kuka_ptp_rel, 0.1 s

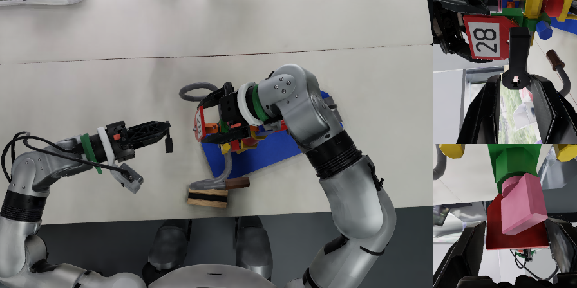R joints -126 -46 106 30 -92 -20 -75, 300 22 263, -15 73 -67, -99 -15 6, 52. L joints -51 82 -36 6 -2 -55 -20, 292 96 243, 37 -90 -25, -12 22 -97, 22. Camera 176 -7 862, 15 2 -99, 3 -100 -1

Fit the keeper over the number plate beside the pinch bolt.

R: PTP_REL {A1 0.07, A2 -0.28, A3 0.04, A4 -0.17, A5 -0.08, A6 0.15, A7 0.01}
R: GRIP(10.2)
L: GRIP(0.0)
